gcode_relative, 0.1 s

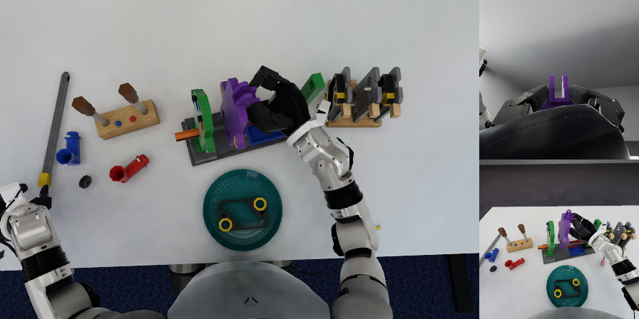R 352 -16 232, -10 73 67, 99 16 -3, 26, tips -12 65 124, -13 100 122, -48 41 56. L 232 452 39, 60 -5 -80, 8 100 0, 35, tips 10 55 124, 11 98 132, 47 35 55. Camera 155 15 692, 20 -1 -98, -3 -100 1

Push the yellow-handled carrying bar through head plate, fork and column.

T1 G91 G1 X2.9 Y0.7 Z-2.8 A0.0 B0.0 C0.0 S1.8
T2 G91 G1 X0.0 Y0.0 Z0.0 A0.0 B0.0 C0.0 S41.2
